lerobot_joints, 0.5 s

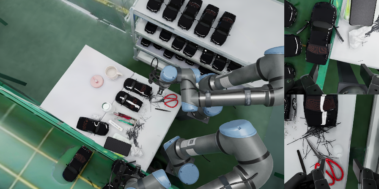R joints -67 -68 -135 -68 90 23, 328 -213 148, 0 -1 -100, 0 -100 1, 50. L joints -40 -60 -126 -84 90 42, 277 334 233, 0 0 -100, 12 -99 0, 74. Camera 352 75 1212, 7 -18 -98, -92 -40 0
{"right_j1.pos": -66.5, "right_j2.pos": -67.8, "right_j3.pos": -134.6, "right_j4.pos": -67.7, "right_j5.pos": 90.0, "right_j6.pos": 22.5, "right_grip.pos": 57, "left_j1.pos": -40.1, "left_j2.pos": -59.6, "left_j3.pos": -126.0, "left_j4.pos": -84.3, "left_j5.pos": 90.1, "left_j6.pos": 41.7, "left_grip.pos": 85}

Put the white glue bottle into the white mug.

{"right_j1.pos": -66.1, "right_j2.pos": -64.0, "right_j3.pos": -138.8, "right_j4.pos": -67.2, "right_j5.pos": 90.0, "right_j6.pos": 23.0, "right_grip.pos": 57, "left_j1.pos": -40.1, "left_j2.pos": -59.6, "left_j3.pos": -126.0, "left_j4.pos": -84.3, "left_j5.pos": 90.1, "left_j6.pos": 41.7, "left_grip.pos": 85}
